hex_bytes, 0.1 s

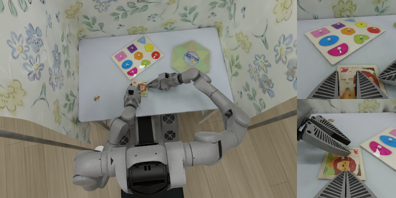R -14 1252 473, -79 61 3, 3 -1 100, 0. L -100 1240 471, 5 62 78, 100 0 -6, 37. Camera 1272, -1 96 29, 100 1 0

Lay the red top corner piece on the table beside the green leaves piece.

800800800800800800FFF7FE7FC801800800800AF4
